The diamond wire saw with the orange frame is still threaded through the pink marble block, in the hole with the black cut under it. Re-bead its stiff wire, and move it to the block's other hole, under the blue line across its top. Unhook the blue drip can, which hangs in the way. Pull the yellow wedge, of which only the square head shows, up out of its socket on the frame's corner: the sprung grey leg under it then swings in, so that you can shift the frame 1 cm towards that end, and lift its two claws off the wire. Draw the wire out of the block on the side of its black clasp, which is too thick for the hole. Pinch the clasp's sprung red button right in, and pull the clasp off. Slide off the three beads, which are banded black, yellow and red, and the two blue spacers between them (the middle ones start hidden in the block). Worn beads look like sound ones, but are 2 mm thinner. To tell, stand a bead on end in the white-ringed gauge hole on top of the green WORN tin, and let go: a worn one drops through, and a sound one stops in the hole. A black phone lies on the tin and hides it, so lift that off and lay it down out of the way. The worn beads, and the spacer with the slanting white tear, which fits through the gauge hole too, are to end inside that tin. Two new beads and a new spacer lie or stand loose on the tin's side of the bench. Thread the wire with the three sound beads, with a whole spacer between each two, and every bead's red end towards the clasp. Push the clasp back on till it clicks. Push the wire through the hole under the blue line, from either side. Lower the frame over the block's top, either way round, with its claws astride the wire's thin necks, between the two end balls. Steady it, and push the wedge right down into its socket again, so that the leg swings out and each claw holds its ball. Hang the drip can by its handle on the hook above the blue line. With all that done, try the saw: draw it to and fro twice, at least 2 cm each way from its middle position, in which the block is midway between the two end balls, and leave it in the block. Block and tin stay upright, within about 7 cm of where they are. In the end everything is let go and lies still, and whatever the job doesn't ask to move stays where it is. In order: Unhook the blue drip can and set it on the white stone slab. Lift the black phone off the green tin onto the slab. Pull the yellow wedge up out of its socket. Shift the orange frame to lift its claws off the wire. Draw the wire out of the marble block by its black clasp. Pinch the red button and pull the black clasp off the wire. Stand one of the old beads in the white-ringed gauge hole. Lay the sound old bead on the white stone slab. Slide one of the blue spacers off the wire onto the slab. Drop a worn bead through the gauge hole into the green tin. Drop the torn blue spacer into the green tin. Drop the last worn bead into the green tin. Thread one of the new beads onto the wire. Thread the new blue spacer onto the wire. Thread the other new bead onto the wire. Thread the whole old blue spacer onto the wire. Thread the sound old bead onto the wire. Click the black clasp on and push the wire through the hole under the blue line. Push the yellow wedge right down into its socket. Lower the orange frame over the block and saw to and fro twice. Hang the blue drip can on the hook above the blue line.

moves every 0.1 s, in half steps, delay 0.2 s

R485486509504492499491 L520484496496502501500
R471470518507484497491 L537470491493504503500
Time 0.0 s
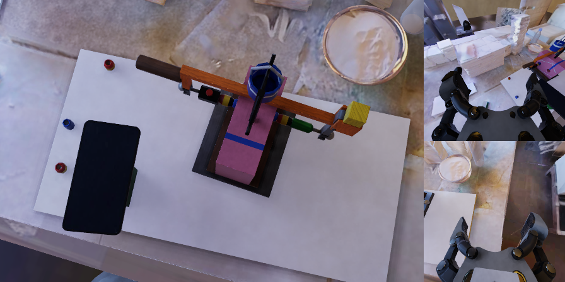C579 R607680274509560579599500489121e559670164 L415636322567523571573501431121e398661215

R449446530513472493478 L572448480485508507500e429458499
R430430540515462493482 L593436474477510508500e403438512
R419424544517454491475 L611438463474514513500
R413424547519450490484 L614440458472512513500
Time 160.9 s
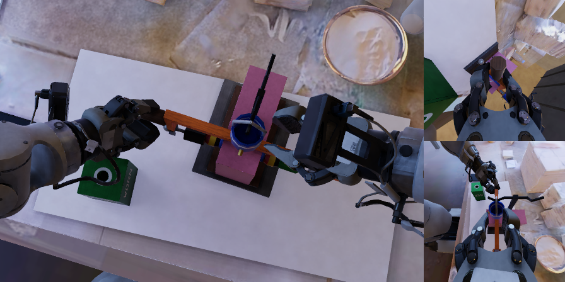C579 R519649283416545529532499595030e610604198 L478682299565562545521429567024e367611251

R577496479
R557500487
R539500493
R518500497
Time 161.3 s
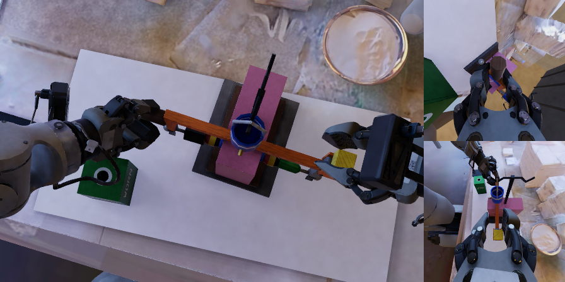C579 R533647277416545529532499595030e613603187 L478682299565562545521429567024e367611251

R508498500
hold
hold
hold
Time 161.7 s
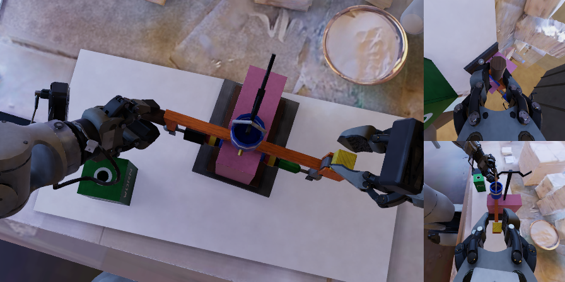C579 R537647277416545530533499594030e613603185 L478682299565562545521429567024e366611251

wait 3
L477498508
L457498518
L450500524
L457498522502500502490
L490498510
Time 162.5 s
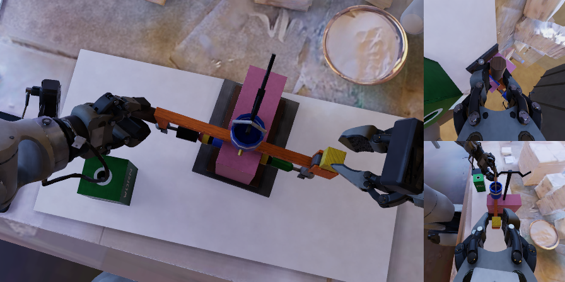C579 R537647277416545530533499594030e613603185 L474681301566561544521429567024e365607250

L520500498
L546498487
L556496483
L557494481
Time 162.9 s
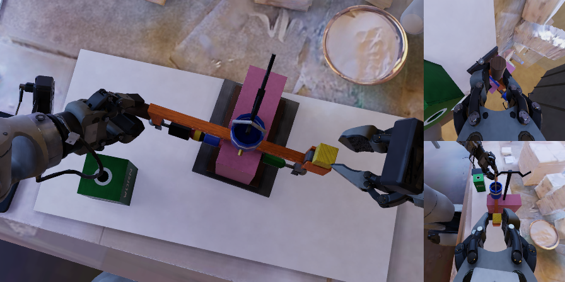C579 R537647277416545530533499594030e613603185 L475682301565562544522429567024e366608250

L557494481
L544496486
L533496490
L500496502
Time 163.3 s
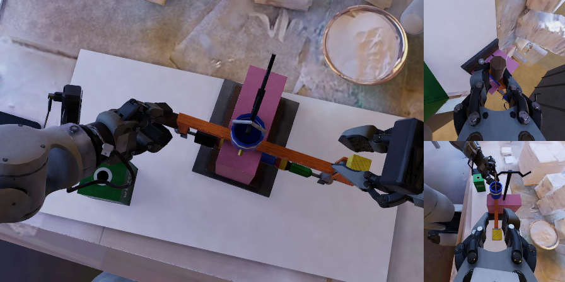C579 R537647277416545530533499594030e613603185 L484682298565562544522429567024e369616253

L474496511
L453498519
L442498525
L438500526
